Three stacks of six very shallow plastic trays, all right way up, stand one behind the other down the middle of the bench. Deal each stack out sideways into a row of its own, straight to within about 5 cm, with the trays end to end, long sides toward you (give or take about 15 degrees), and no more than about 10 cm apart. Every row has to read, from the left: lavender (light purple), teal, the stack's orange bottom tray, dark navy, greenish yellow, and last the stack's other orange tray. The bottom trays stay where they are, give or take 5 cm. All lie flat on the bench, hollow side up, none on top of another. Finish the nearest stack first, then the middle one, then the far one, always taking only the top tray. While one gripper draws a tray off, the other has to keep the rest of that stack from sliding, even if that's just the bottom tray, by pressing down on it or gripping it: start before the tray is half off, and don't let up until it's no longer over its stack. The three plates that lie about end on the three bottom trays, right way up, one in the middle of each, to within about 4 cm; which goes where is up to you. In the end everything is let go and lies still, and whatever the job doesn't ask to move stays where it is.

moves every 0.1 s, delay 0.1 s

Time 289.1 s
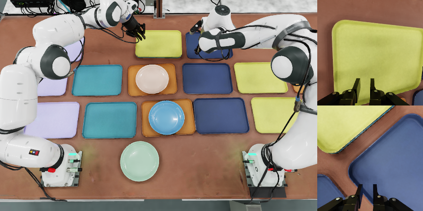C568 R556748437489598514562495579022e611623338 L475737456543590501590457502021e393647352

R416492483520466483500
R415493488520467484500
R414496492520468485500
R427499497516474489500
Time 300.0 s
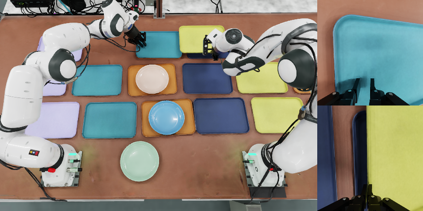C568 R590748436500590543500457590005e617613330 L475755456544590502590456501021e394657354

R596492490 L499505497
R595492491 L499505497
R593492492 L499503497
R592492493 L499502497
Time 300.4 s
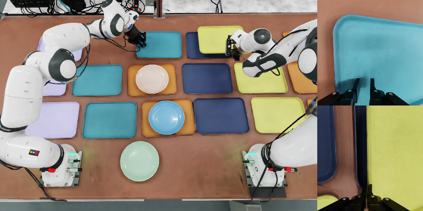C568 R617748436501590543499457590005e630610330 L475755456544590502590456501021e394657354

R592492494 L499491497
R592493495 L499480497
R590497495 L499469497
R589504496 L499459497
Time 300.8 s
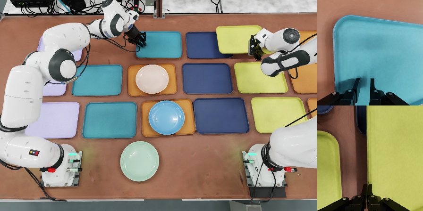C568 R647746435501590543498457590005e648610328 L475754457544590502590456501021e394656354

R576517497 L496461493
R563528500e553527502 L493468489497500501500
R538528506e539526508 L479481477496500502500
R520525510 L465493467496500502500
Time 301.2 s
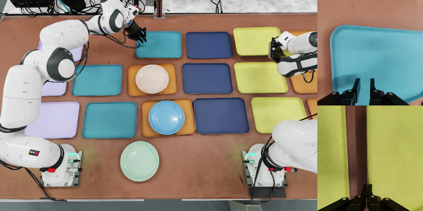C568 R675749431501590544499456590005e665613324 L476747459545589504589455500021e393652354

R506520512 L452500458496501502500
R499516511 L444500453497501501500
R497513509 L455497456497501501500
R498512508 L468494462497501501500
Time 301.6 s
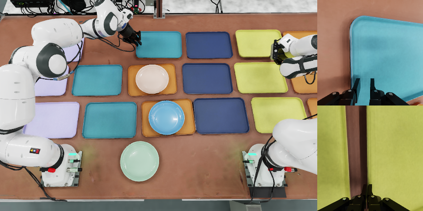C568 R676753432500590543500457590005e670617325 L466750454545589503589455500021e388646353

R499510507 L485495469498501502500
R500509507 L497499476
R501508507 L503503481
R501507507 L504506484
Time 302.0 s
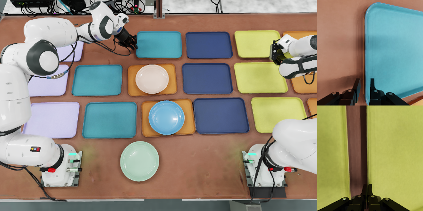C568 R676755432499590543499457590005e670618326 L462753448544590501590456500021e385642352

R501506507501499500514 L502505488
R500506507501499500512 L500504491
R500506506501499500512 L498501493
R500506503 L497499494
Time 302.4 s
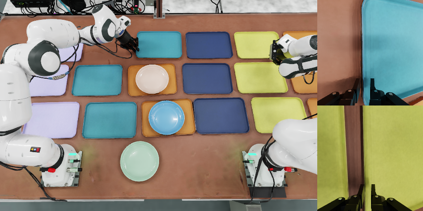C568 R676755434499590544499456590017e670618327 L464756446544590501590456500021e385642352

R500503500 L496496494
R500500496 L496495495
R500489490 L496495495
R500479485 L496495495
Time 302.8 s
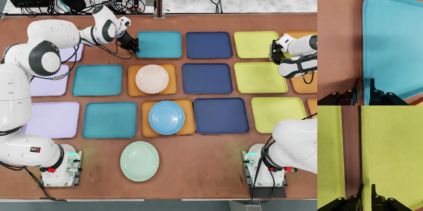C568 R676755435499590544498456590016e670619327 L464756446544590501590456500021e386643352

R498474483499501501505 L496495495
R497472479498502501505 L496495494
R481477479495508502505 L496495494
R464482482492513504500 L496495495
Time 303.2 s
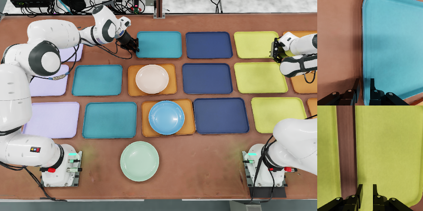C568 R675751436497588547500453588021e671618325 L464756446544590501590456500021e386642352

R437485488488522509500 L496495496
R418486494486528512500 L497497497
R407485497485532513500 L498499498
R405484500485534513500 L500500499
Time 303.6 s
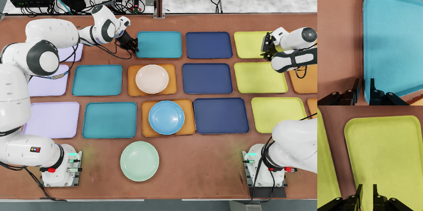C568 R653749437495592538525464590021e660614328 L462754445543590501590457499021e385640351

R410484502485535513500
R414485505485535514500 L501501501
R416487506485535514500 L501501502
R416489508485535515500 L501501502
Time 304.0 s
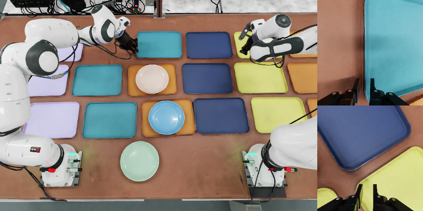C568 R622745441492596528558482579021e646613332 L462755445543590500590457500021e385640351

R412493510486536515500 L502501502
R409496512485535516500 L502501502
R407499514485535517500 L502501502
R406500515485535517500 L502501502
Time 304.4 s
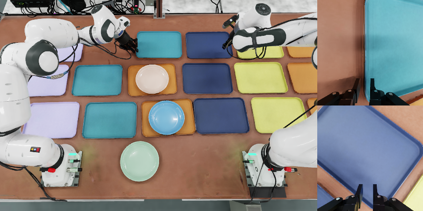C568 R598742444486597522581498559021e638616336 L462755445543590500590457500021e385640351

R407499517485535517500 L502501502
R406498517485535517500 L502501502
R405497517485534518500 L502501502
R404495517485534518500 L502501502
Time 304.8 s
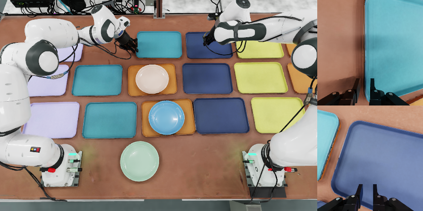C568 R568742449476596517594518527021e628624343 L462755445543590500590457500021e385640351

R405495518484534518500e457540517 L502501502
R405494518484534517500e455543515 L502501502
R416494517486529515500 L502501502
R426494515488525513500 L502501501
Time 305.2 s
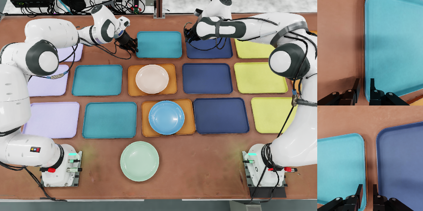C568 R540741454466593516593536492021e616634348 L462755445543590500590457500021e385640351

R451495511490517510500 L502501501
R472495508492512507500
R489494505494507505500
R496493502495504504500
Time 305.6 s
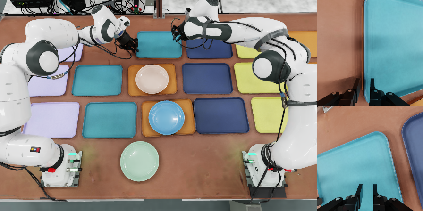C568 R524742458461591517587542475021e608643350 L463755445543590501590457500021e385640351

R498492498495503503500
R498492496495502503500
R498492495495502503500
R498492495495502503500
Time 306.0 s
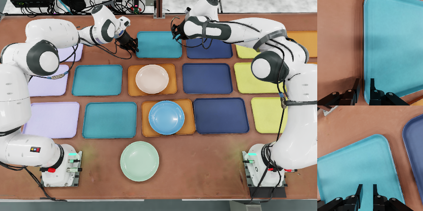C568 R524741459461590517586543473021e607644350 L463755445544590501590456500021e385641351

R498493496496501502500
R499495497497501501500
R500497498
R500498498
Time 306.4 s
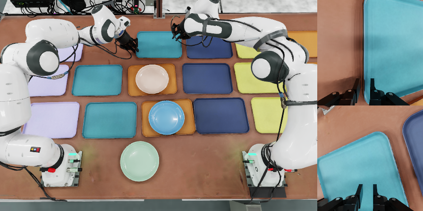C568 R523740458459590514585543470021e607644350 L463755445544590501590456500021e385641351

hold
hold
hold
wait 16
L498500500500500500478
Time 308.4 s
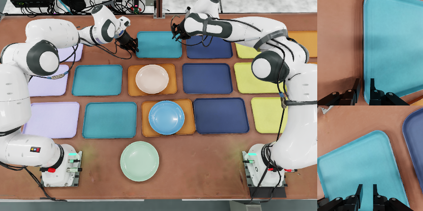C568 R523740458459590514585543470021e608644350 L463755445544590501590456500021e385641351

L498500500500500500478
L497500500500500500479
L496500499500500500494
L496500499
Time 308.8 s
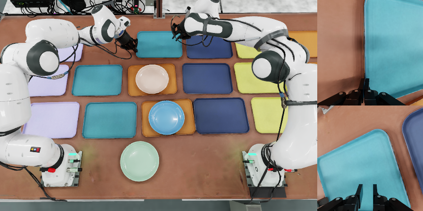C568 R523740457459590514585543470021e608644350 L463755445544590501590456500003e385640351

L496500499
L496497499
L496494499
L496485499
L496476499
L496473499
L496474498
L488481496
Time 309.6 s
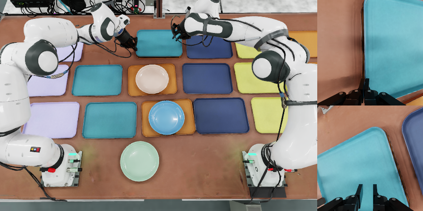C568 R523740457459590514585543470021e608644350 L462750446543590501590457499003e385639350

L480488494
L463493492
L450494490
R500504501 L445493489499500499496
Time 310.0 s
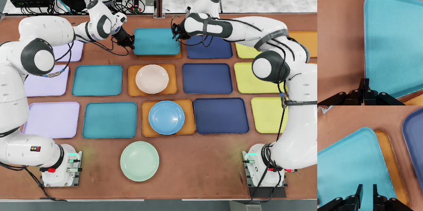C568 R523740457459590514585543470021e608644350 L455750447542591502591458501003e381636349

R500507501 L446491488
R500518501 L463489488
R499528502 L479489488
R498538504 L494489489
